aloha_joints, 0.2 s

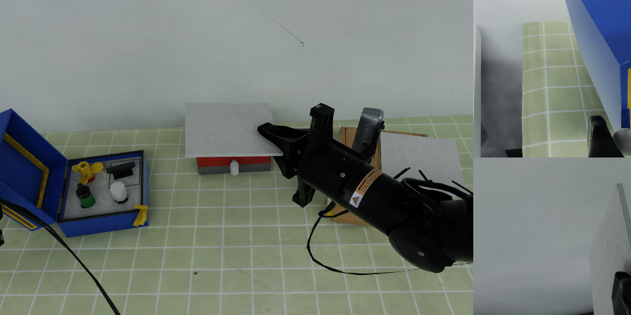R joints 34 105 -48 -15 -51 109, 399 8 211, 72 70 -5, -16 10 -98, 4. L joints 41 91 -31 69 -43 -38, 348 418 122, 86 -6 -50, -7 -100 0, 32. Camera 24 42 581, 67 2 -74, -1 -100 -4
[0.721, 1.595, -0.539, 1.204, -0.747, -0.663, 0.32, 0.586, 1.835, -0.843, -0.254, -0.899, 1.899, 0.04]

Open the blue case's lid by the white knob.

[0.777, 1.526, -0.514, 1.302, -0.763, -0.733, 0.32, 0.586, 1.835, -0.842, -0.254, -0.899, 1.899, 0.00]
